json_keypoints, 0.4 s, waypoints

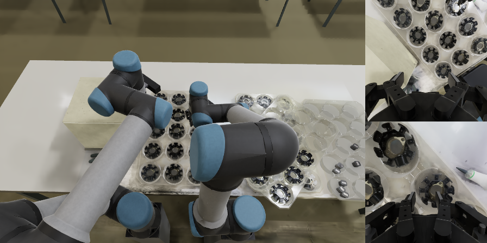R 438 -24 67, -1 0 -100, -71 -70 1, 39. L 333 204 297, 0 1 -100, -65 -76 -1, 85. Camera -136 29 987, 55 1 -84, 2 -100 0
{"right": {"points": [438.9, -24.2, 186.7, 458.7, -3.6, 66.5, 416.7, -45.0, 66.9]}, "left": {"points": [332.9, 202.4, 416.9, 299.0, 163.5, 296.5, 367.0, 243.5, 297.3]}}

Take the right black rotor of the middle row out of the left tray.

{"right": {"points": [439.2, -24.4, 153.0, 459.1, -3.8, 32.8, 417.1, -45.2, 33.2]}, "left": {"points": [332.9, 202.4, 416.8, 298.9, 163.6, 296.4, 366.9, 243.5, 297.1]}}
